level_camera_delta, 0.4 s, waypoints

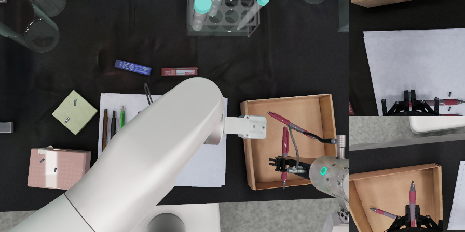R 243 516 -76, 0 100 0, -100 0 4, 9. L 22 579 5, 0 100 0, -4 0 -100, 4. Camera 594, 2 100 4, 100 -2 0

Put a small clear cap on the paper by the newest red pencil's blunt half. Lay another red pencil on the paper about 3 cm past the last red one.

R500500500500500500491 L498498502500499500515
